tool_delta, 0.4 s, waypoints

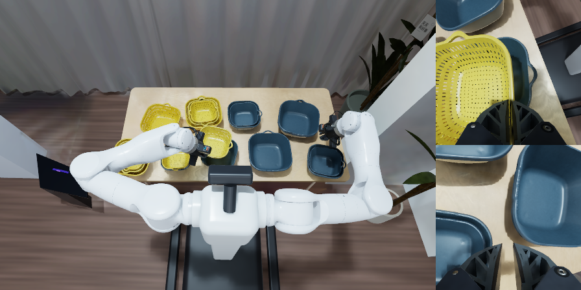R 506 1092 622, -19 94 29, 10 -28 95, 12. L -55 1080 517, 41 90 15, -28 28 -92, 2. Camera 1240, 0 89 46, 100 0 0

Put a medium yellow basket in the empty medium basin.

R500500500500500500499 L520505507500500501498
